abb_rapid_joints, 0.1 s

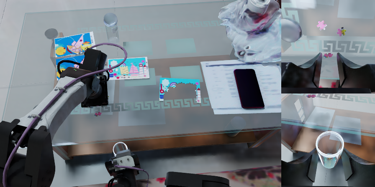R joints 77 137 58 60 66 16, 247 107 -38, 98 17 -13, 18 -98 2, 51. L joints -18 113 86 -43 -8 -18, 404 180 39, 37 3 -93, 2 -100 -3, 34. Camera 12 49 794, 49 -3 -87, -7 -100 -1
T_ROB_R: MoveAbsJ [77.4,136.5,57.7,59.9,66.0,16.1], vmax, fine, tool0;
T_ROB_R: g_MoveTo 50.6;
T_ROB_L: MoveAbsJ [-18.3,112.8,86.3,-43.2,-8.4,-17.8], vmax, fine, tool0;
T_ROB_L: g_MoveTo 34.2;

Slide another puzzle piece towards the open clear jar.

T_ROB_R: MoveAbsJ [77.5,136.4,57.3,60.5,65.6,16.0], vmax, fine, tool0;
T_ROB_R: g_MoveTo 39.5;
T_ROB_L: MoveAbsJ [-17.6,115.0,86.3,-42.9,-6.6,-16.5], vmax, fine, tool0;
T_ROB_L: g_MoveTo 34.5;
